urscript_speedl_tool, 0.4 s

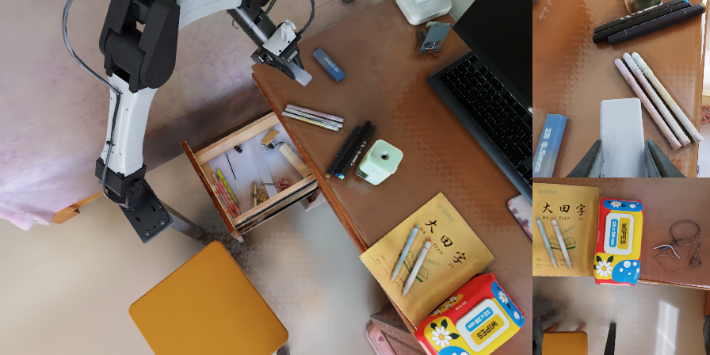R 320 455 -191, 41 86 31, 62 -1 -78, 98. L 69 682 441, 67 60 -44, -68 24 -69, 26. Camera 786, 0 96 26, 100 0 0

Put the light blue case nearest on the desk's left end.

speedl(in_tool([0.000, 0.000, 0.000, 0.00, 0.00, 0.00]), a=5) # right
rq_move(0) # right
speedl(in_tool([-0.015, -0.111, 0.024, 0.03, -0.02, -0.05]), a=5) # left
rq_move(215) # left
